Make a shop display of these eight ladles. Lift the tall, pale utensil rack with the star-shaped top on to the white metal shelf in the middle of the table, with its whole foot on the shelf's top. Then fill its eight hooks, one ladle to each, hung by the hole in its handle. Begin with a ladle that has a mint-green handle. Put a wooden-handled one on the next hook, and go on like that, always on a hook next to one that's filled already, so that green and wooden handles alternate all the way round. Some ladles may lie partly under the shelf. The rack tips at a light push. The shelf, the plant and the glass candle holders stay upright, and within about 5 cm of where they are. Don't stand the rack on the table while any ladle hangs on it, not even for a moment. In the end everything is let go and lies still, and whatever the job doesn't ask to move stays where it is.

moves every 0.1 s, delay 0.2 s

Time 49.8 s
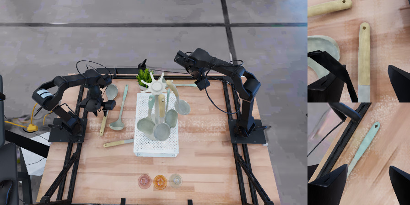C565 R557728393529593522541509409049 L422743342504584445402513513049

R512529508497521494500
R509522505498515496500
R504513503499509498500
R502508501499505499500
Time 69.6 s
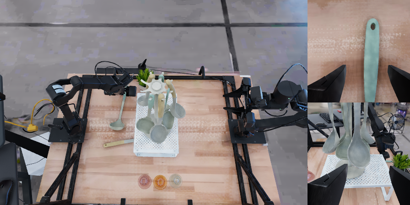C565 R564665327404525512512500599049 L448756386505593537600498491048

L500506502
L500504501500500499495
L500504501500500499495
L500503501500500500460
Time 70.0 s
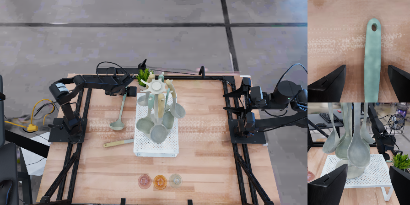C565 R564665327404525512512500599049 L448759387505593537600498491048

L500501501500500500462
L500500500500500500475
L500500500500500500488
L500500500500500500488
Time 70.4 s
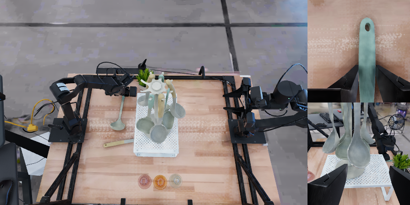C565 R564665327404525512512500599049 L448760388506593537600497491019

L500500500500500500488
L500491500
L500481500500501499490
L497465501500503495490
L494455501500506492490
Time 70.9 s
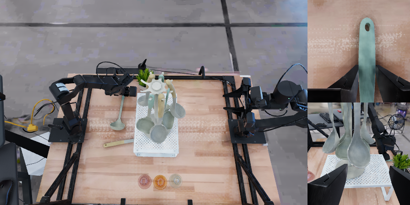C565 R564665327404525512512500599049 L448758388506593536600498491019

L495444497503512486490
L498437492506518481490
L508436486508521480490
L517438481509521482490
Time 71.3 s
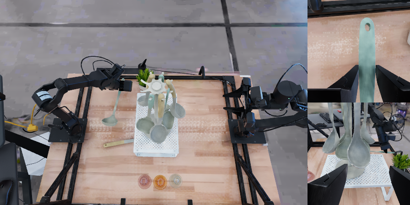C565 R564665327404525512512500599049 L446738388523590537596484479019

L523440477509521484490
L524441476509521485490
L523441473509521485490
L522441472509520484490
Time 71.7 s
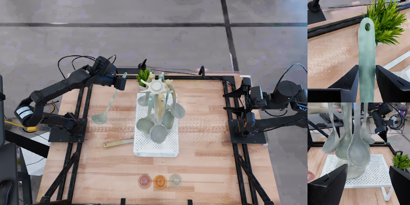C565 R564665327404525512512500599049 L453714380555576535580465450019

L519441471510520484490
L517440471510521483490
L515439469511521483490
L514440468511522484490
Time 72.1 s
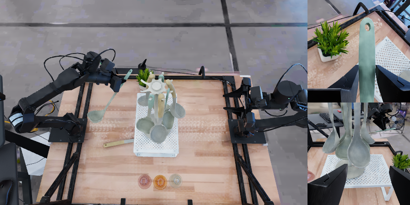C565 R564665327404525512512500599049 L462691369578558524553458427019

L512440467511522484490
L511441465511522484490
L509442464511522484490
L508442463512523484490
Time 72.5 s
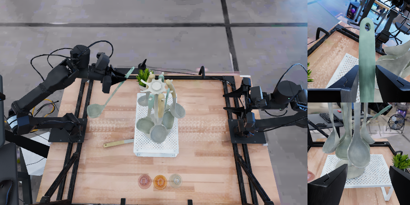C565 R564665327404525512512500599049 L467667357593535505519462410019

L507443462512523484490
L506444461512523484490
L508454465511520486490
L511464470511517488490
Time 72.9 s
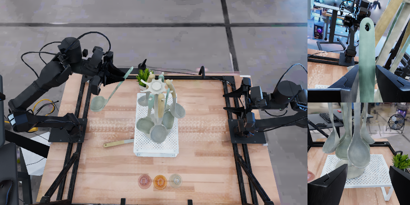C565 R564665327404525512512500599049 L471644342596515478482476405019

L515480479508511492490
L516490487505507495490
L511497493503503498490
L507499497
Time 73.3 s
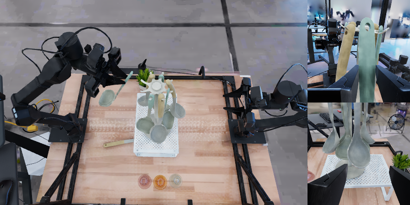C565 R564665327404525512512500599049 L476632331591505459459493409019

L503499499
hold
hold
hold
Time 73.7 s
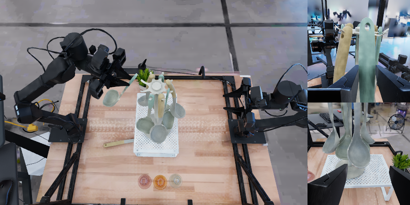C565 R564665327404525512512500599049 L479631330590505458458495410019

L502501498500502500490
L505502497
L507503498500502500490
L507504497
L506504498
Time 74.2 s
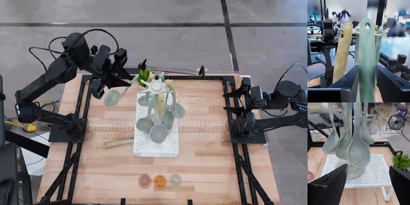C565 R564665327404525512512500599049 L480632329590505456456494410019

L505504499500500501490
L507504499500500499490
L509505497501501496490
L510506497499500494490
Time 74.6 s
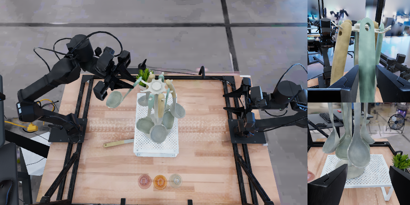C565 R564665327404525512512500599049 L482634328589505455455494411019

L509506496497500493490
L505503498497500495490
hold
hold
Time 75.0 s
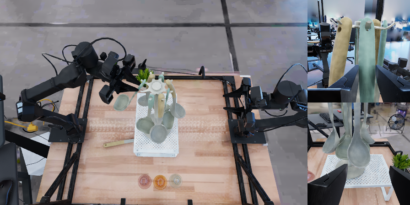C565 R564665327404525512512500599049 L486636327589497454454496411019

hold
hold
L500500500500500500514
L500500500500500500513
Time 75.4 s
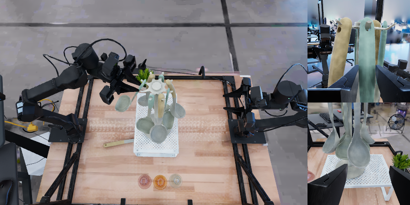C565 R564665327404525512512500599049 L486636327589496454454496411019

L500500500500500500511
hold
hold
hold
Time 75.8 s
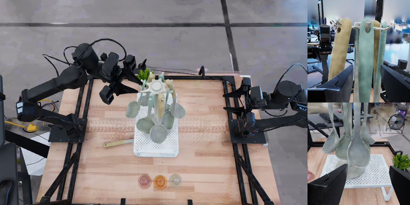C565 R564665327404525512512500599049 L486636327589496455454496411031

hold
L491499504501500500500
L482498509
L468508500510502499500
L460519490518505499500
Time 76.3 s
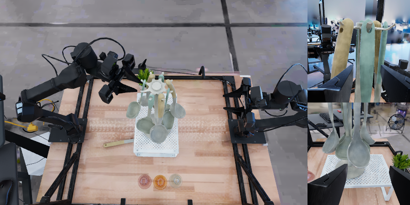C565 R564665327404525512512500599049 L484635328589496455455497411031

L464537474527509498500
L472549463532511497500
L480560461535514497500
L483562464535515498500
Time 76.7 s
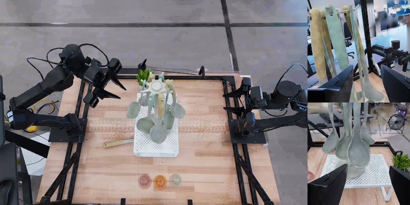C565 R564665327404525512512500599049 L470645322585507447447522418031

L484564467535517500508
L484566470536519501508
L483568476537522502509
L481568478538526503505
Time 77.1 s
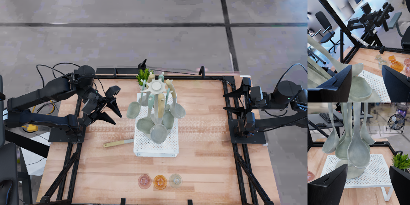C565 R564665327404525512512500599049 L463670307572534439433556452036

L478570484539529504507
L476570488539532505500
L476570495539536507505
L476569500539538509500
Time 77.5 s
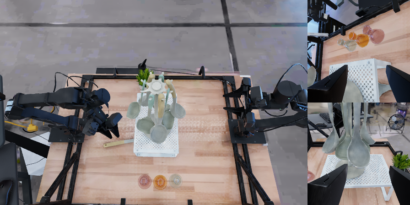C565 R564665327404525512512500599049 L454697299547568444424563514045

L477568507538540510500
L478566511537541511500
L485555515530535512500
L491543514524530511500
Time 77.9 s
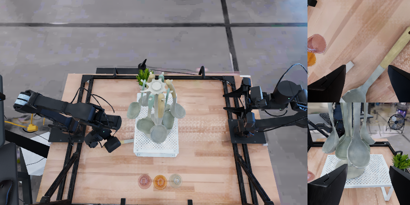C565 R564665327404525512512500599049 L445724300512595472445530578049

L498529512516521509500
L500521509511516507500
L502512506506509504500
L501507504504505503500
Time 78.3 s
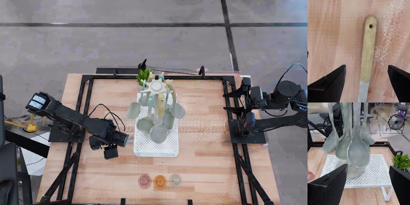C565 R564665327404525512512500599049 L441740305493600501478497597049

L501503501
hold
hold
hold
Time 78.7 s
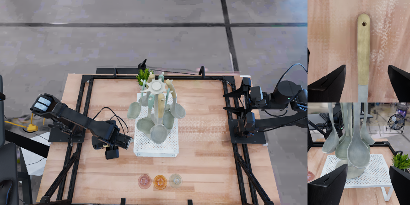C565 R564665327404525512512500599049 L442743306490599506484493598049

L501506500500500499496
L501512500
L500521501501500498490
L500525501501500498492
L499526502501500499493
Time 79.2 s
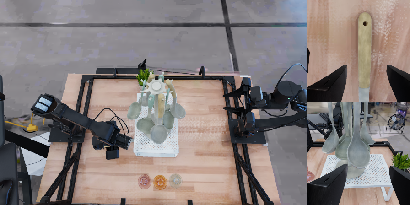C565 R564665327404525512512500599049 L442746306491599506484493599044

L500523501
L500517501
L499511501
L499507501
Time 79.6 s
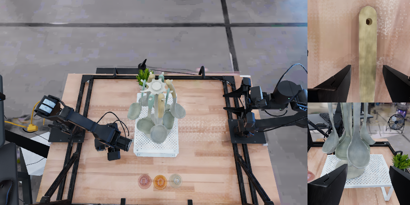C565 R564665327404525512512500599049 L442756306493600507485492598036

L499505500
L499503500500499500470
L499502500500500500470
L500501501500500500482
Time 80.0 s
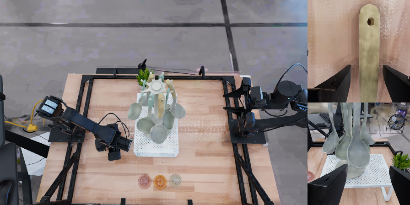C565 R564665327404525512512500599049 L442758307493600507484492598030

L499501500500500500487
L499500500500500500487
L499500500500500500487
hold
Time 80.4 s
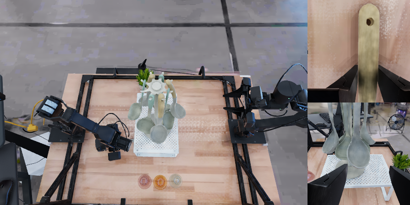C565 R564665327404525512512500599049 L442759307493600507484492598020

L498492496499495500490
L497484491498489500490
L493480480495476501490
L489480472493466503490
L487476466490455505490
L487472464488449506490
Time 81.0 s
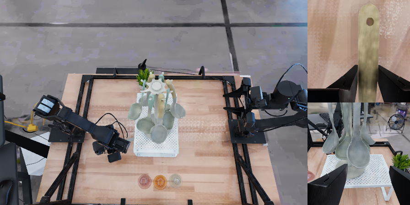C565 R564665327404525512512500599049 L440754303492600503469494595020

L499456470487449502490
L510444476488452497490
L521435486490459491490
L523433493493465488490
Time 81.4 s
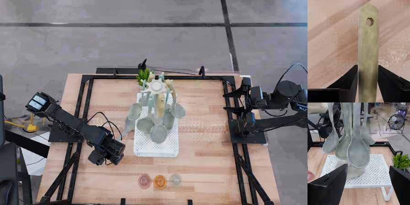C565 R564665327404525512512500599049 L437739289493598480413504548020

L526431499493469486490
L526432501492470486490
L527432503490470486490
L527432506490469485490
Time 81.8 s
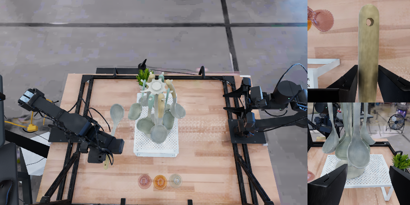C565 R564665327404525512512500599049 L446713286521594473402522500020

L526431509489468485490
L525431512488468484490
L522432515486467483490
L521432517484466483490
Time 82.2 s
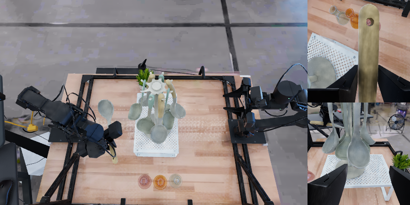C565 R564665327404525512512500599049 L456689288547585475415536462020

L519432521482464483490
L517433524481463482490
L514434529479461479490
L512435533477458478490
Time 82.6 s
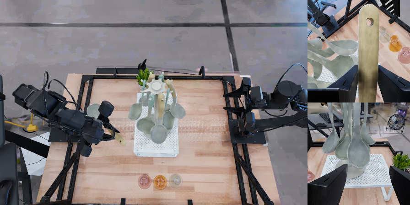C565 R564665327404525512512500599049 L465659295577563491459538417020

L512448531478464480490
L513462527481470482490
L516479518487481488490
L517490512491488493490
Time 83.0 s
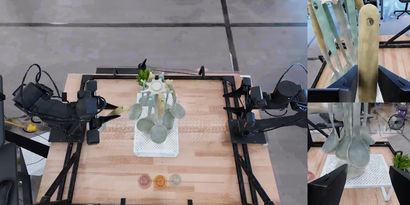C565 R564665327404525512512500599049 L470638306588543518512517402020

L513497507495495497490
L508499503498498499490
L503499501
L501499501
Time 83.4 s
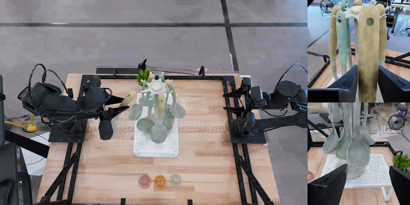C565 R564665327404525512512500599049 L477633311588536530532502405020

hold
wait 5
L502499502499499499490
L503499506499498499490
L504501505
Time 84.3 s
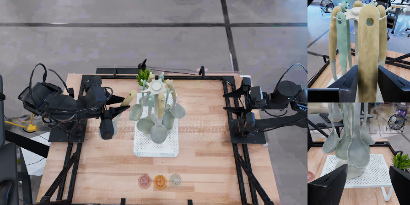C565 R564665327404525512512500599049 L478633312588536531532501405020

L505504503499499501490
L505503501
L503501501
L504503501499499500490
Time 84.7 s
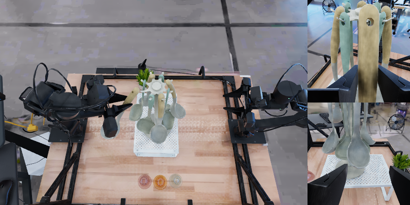C565 R564665327404525512512500599049 L480633314588536532534500406020

L504503501
L505504501499499501490
L507505501
L508505503
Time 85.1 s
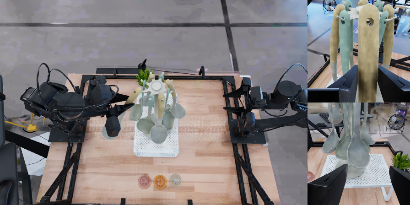C565 R564665327404525512512500599049 L481634314587537532535499406020

L508505504500502500490
L508504504502501495490
L508504503504500491490
L506503501503499494490
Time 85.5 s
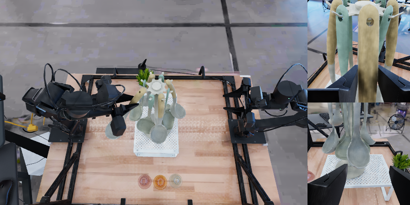C565 R564665327404525512512500599049 L484636315587537532535499406020

L502500501
hold
hold
hold
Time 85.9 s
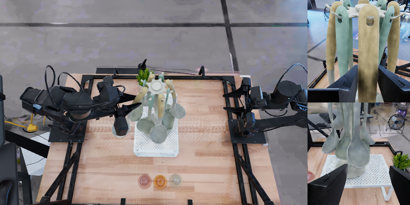C565 R564665327404525512512500599049 L486637316589530533535500406020

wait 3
L500500500500500500514
L500500500500500500512
L500500500500500500510
hold
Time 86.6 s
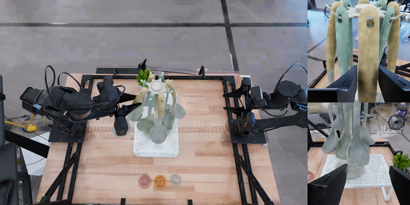C565 R564665327404525512512500599049 L486637316589530533535500406026

hold
hold
L492498497
L484496493
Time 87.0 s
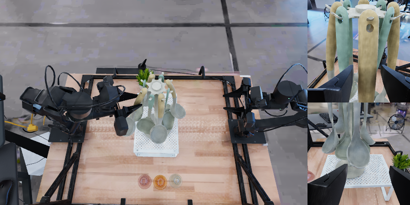C565 R564665327404525512512500599049 L486637316589530533535500406031

L470496492499503501500
L459497494499506501500
L457511502499511502506
L460524509499515502506
